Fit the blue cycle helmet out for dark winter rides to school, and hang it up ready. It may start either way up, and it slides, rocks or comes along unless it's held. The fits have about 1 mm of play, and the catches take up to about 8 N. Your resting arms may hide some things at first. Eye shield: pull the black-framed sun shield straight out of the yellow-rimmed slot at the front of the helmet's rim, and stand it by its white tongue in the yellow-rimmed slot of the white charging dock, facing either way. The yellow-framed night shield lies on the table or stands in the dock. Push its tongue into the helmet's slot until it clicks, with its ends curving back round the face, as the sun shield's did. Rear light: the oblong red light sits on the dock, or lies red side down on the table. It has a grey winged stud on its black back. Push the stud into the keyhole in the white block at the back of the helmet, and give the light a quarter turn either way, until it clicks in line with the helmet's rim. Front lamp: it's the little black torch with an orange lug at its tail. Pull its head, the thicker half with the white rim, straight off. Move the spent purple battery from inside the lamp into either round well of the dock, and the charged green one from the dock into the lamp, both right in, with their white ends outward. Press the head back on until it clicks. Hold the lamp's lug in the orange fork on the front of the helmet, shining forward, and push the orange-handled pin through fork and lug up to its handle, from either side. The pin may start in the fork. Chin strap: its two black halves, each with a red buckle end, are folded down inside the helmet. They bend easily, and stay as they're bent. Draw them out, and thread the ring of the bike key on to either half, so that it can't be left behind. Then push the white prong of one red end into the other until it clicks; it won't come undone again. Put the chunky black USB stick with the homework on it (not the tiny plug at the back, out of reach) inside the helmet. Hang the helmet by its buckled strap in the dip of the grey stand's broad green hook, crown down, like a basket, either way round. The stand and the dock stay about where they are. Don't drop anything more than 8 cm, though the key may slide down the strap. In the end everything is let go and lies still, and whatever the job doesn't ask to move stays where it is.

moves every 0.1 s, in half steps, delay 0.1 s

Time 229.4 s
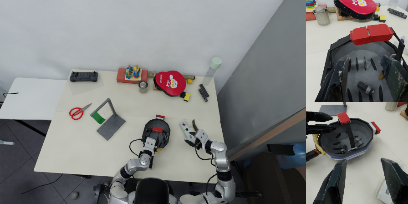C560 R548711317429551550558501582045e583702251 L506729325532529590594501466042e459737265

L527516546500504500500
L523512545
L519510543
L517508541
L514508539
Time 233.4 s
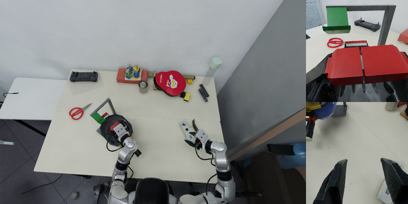C560 R548711317429551550558501581045e583702251 L443718336433513573574500567053e458735268

L485466487508486504500e527498510
L489466489506486504500e533498510
L485464487508484505500
L483460485508484507500
L487464487508484505500
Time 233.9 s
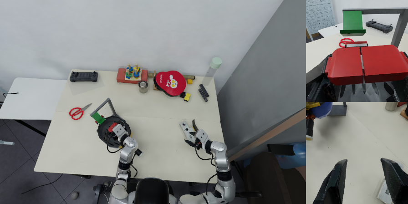C560 R548711317429551550558501581045e583702251 L441717333425513565566503575053e463735269

L489466487508486504500
L494468492508490504500e527494508
L498472496508496502500e524496507
L498472500508498504500
L498466500510498503500
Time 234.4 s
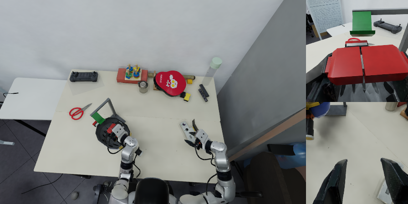C560 R548711317429551550558501581045e583702251 L439716331421514560561504579053e466735270

L502470502510500503500
L504472502510500503500
L502478500508500502500
L502484502506500500500
L500490500
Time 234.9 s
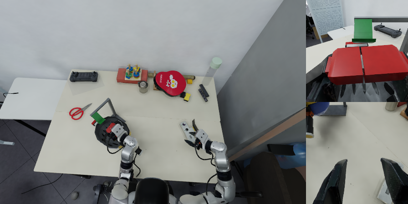C560 R548711317429551550558501581045e583702251 L439713332421510560561502579053e466734270

hold
hold
hold
hold
L485502517
L468502532500502500500
